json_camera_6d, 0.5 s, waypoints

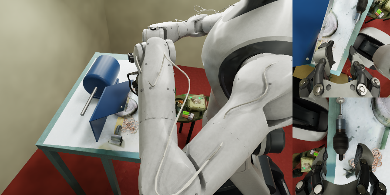R 33 -65 914, 0 97 22, -100 0 0, 64. L -7 -30 697, -12 34 93, 96 -18 19, 32. Camera 626, 0 -73 -68
{"right": {"position": [0.033, -0.065, 0.914], "rotation": [-0.003, 0.224, -0.975, -1.000, -0.002, 0.002], "gripper": 0.064}, "left": {"position": [-0.007, -0.030, 0.697], "rotation": [-0.237, -0.924, 0.301, 0.964, -0.185, 0.193], "gripper": 0.032}}

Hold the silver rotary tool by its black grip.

{"right": {"position": [0.034, -0.038, 0.919], "rotation": [0.005, 0.224, -0.975, -1.000, 0.003, -0.004], "gripper": 0.060}, "left": {"position": [-0.006, -0.031, 0.697], "rotation": [-0.238, -0.924, 0.300, 0.964, -0.185, 0.194], "gripper": 0.031}}
